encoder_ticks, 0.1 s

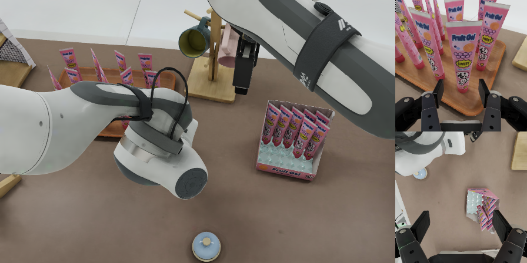R joints 67 14 -33 -71 6 83 -47, 461 -24 380, 0 1 -100, 99 -11 0, 87. L joints -18 11 -26 -132 90 122 -136, 553 207 78, 74 45 -50, 51 -86 0, 57. Camera 2 2 851, 57 7 -82, 12 -99 -1
2812,2202,1670,1239,2118,2998,1518,87,1840,2173,1747,551,3067,3431,498,57

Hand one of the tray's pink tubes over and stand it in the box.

2812,2202,1670,1239,2118,2998,1518,87,1840,2175,1747,552,3068,3430,496,58
